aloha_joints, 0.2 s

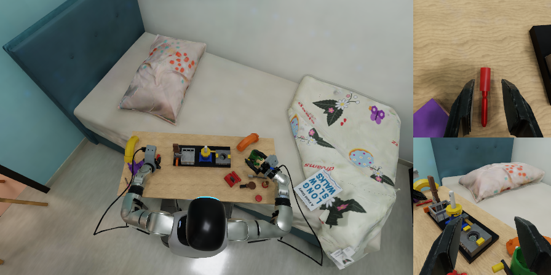R joints -18 -83 15 14 77 -7 54, 331 -213 291, 66 75 0, 75 -66 0, 61. L joints -18 46 -11 10 -53 33 -1, 361 259 127, 77 -9 -64, -11 -99 1, 31. Camera -105 -14 1226, 48 1 -87, 6 -100 2
[-0.309, 0.802, -0.200, 0.176, -0.929, 0.583, -0.023, 0.39, -0.319, -1.446, 0.259, 0.241, 1.344, -0.115, 0.945, 0.76]

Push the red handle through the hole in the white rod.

[-0.399, 0.741, -0.265, 0.355, -0.849, 0.515, -0.086, 0.38, -0.311, -1.450, 0.253, 0.242, 1.350, -0.115, 0.943, 0.76]
